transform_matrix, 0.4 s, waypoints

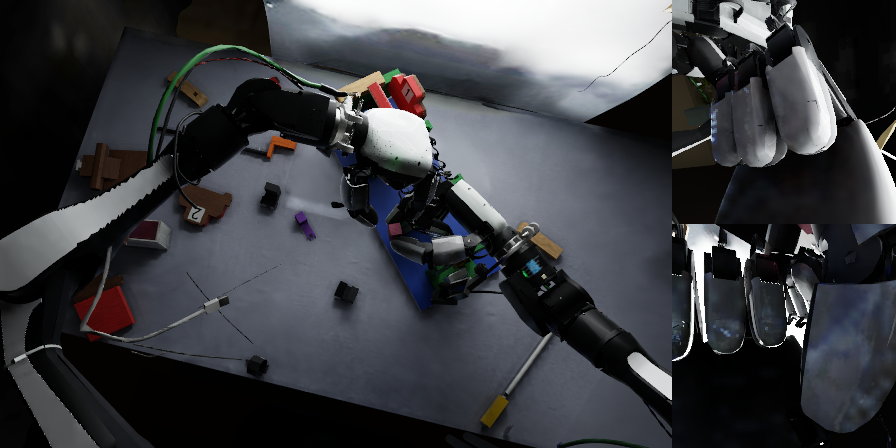R 369 10 234, -32 87 38, -90 -40 15, 15, tips 44 95 69, 47 53 74, 26 78 11, 41 75 -2, 54 74 -18. L 384 23 254, -79 -36 -49, 41 -91 1, 36, tips 39 -102 76, 40 -39 79, 23 -72 15, 36 -75 1, 52 -72 -12. Camera 174 47 985, 24 6 -97, 25 -97 0
right matrix: -0.280 -0.904 -0.323 0.369 0.298 -0.401 0.866 0.010 -0.912 0.146 0.382 0.234; gripper: 0.015; thumb: 0.044 0.095 0.069; index: 0.047 0.053 0.074; middle: 0.026 0.078 0.011; ring: 0.041 0.075 -0.002; little: 0.054 0.074 -0.018
left matrix: 0.452 0.406 -0.794 0.384 0.193 -0.914 -0.357 0.023 -0.871 0.008 -0.492 0.254; gripper: 0.036; thumb: 0.039 -0.102 0.076; index: 0.040 -0.039 0.079; middle: 0.023 -0.072 0.015; ring: 0.036 -0.075 0.001; little: 0.052 -0.072 -0.012

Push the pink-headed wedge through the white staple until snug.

right matrix: -0.280 -0.904 -0.323 0.369 0.298 -0.401 0.866 0.010 -0.913 0.146 0.382 0.233; gripper: 0.000; index: 0.047 0.052 0.074
left matrix: 0.456 0.398 -0.796 0.367 0.203 -0.917 -0.343 0.013 -0.867 -0.005 -0.499 0.236; gripper: 0.034; index: 0.040 -0.038 0.079
